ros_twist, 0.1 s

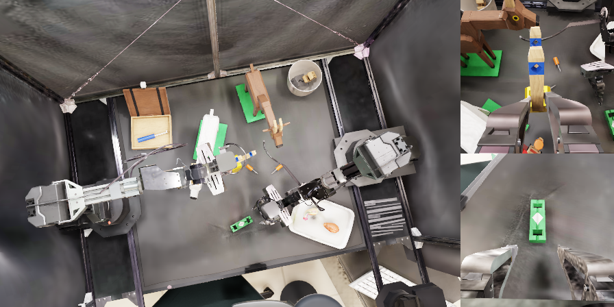R -133 -44 41, -23 73 -64, 95 30 0, 50. L 48 29 254, 15 -61 -78, -99 -16 -6, 13. Camera -89 61 1346, 15 -4 -99, -19 -98 1

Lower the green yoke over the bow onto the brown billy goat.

right_twist: {linear: {x: 0.000, y: 0.000, z: 0.000}, angular: {x: 0.00, y: 0.00, z: 0.00}}
right_gripper: {position: 0.049}
left_twist: {linear: {x: 0.101, y: -0.006, z: -0.103}, angular: {x: 0.25, y: 0.10, z: -0.15}}
left_gripper: {position: 0.000}
